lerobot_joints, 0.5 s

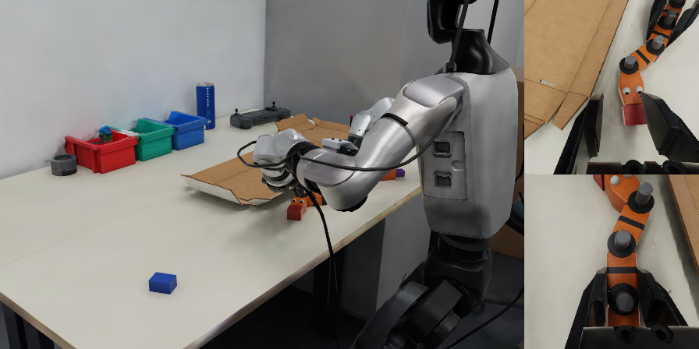R joints -44 -39 46 -16 20 53 40, 255 -3 16, 10 63 -77, 99 -16 -1, 28. L joints -25 56 -18 -10 -21 32 -59, 282 123 55, 23 -69 -68, -95 -31 -1, 39. Camera -319 966 478, 58 -73 -35, -78 -62 0
{"right_j1.pos": -44.1, "right_j2.pos": -38.6, "right_j3.pos": 46.2, "right_j4.pos": -16.5, "right_j5.pos": 20.1, "right_j6.pos": 52.8, "right_j7.pos": 39.6, "right_grip.pos": 34, "left_j1.pos": -24.9, "left_j2.pos": 56.5, "left_j3.pos": -17.7, "left_j4.pos": -10.3, "left_j5.pos": -20.8, "left_j6.pos": 32.1, "left_j7.pos": -58.8, "left_grip.pos": 48}

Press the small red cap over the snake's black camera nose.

{"right_j1.pos": -44.2, "right_j2.pos": -38.5, "right_j3.pos": 46.6, "right_j4.pos": -16.0, "right_j5.pos": 20.2, "right_j6.pos": 53.2, "right_j7.pos": 40.0, "right_grip.pos": 0, "left_j1.pos": -30.2, "left_j2.pos": 50.2, "left_j3.pos": -25.3, "left_j4.pos": 7.9, "left_j5.pos": -14.4, "left_j6.pos": 16.0, "left_j7.pos": -64.6, "left_grip.pos": 0}
